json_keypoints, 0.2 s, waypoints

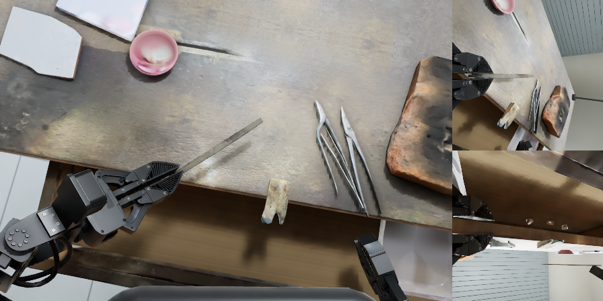R 195 -221 -10, 89 39 -26, 24 10 97, 20. L 266 103 76, 52 -65 -55, -78 -62 -1, 6. Camera 157 8 821, 20 2 -98, 10 -100 0
{"right": {"points": [89.0, -267.8, 21.0, 190.5, -223.4, -29.3, 200.0, -219.4, 9.2]}, "left": {"points": [202.9, 181.2, 141.8, 255.5, 94.7, 75.9, 276.1, 111.1, 76.3]}}

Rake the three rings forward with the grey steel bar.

{"right": {"points": [88.9, -267.9, 20.8, 190.4, -223.5, -29.2, 199.8, -219.5, 8.9]}, "left": {"points": [170.1, 195.2, 140.9, 224.3, 110.6, 74.5, 240.0, 122.9, 74.7]}}
